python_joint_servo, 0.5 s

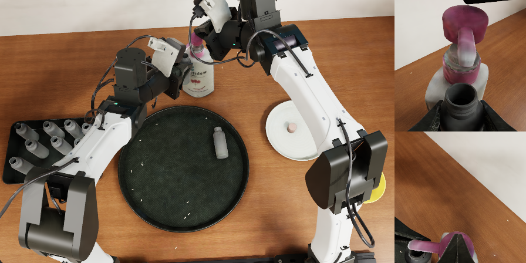R joints 18 118 114 -32 -29 -19, 517 2 275, 52 68 -52, 79 -61 -1, 0. L joints -15 104 68 11 25 8, 483 41 203, 68 -64 -37, -67 -74 6, 30. Camera 24 20 891, 37 0 -93, -5 -100 -2
right.servo_j([0.314, 2.066, 1.984, -0.565, -0.508, -0.340])
right.gripper.move(0.000)
left.servo_j([-0.267, 1.808, 1.181, 0.197, 0.442, 0.140])
left.gripper.move(0.030)

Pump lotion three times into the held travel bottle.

right.servo_j([0.314, 2.070, 1.868, -0.485, -0.489, -0.339])
left.servo_j([-0.268, 1.808, 1.182, 0.199, 0.442, 0.140])
left.gripper.move(0.000)
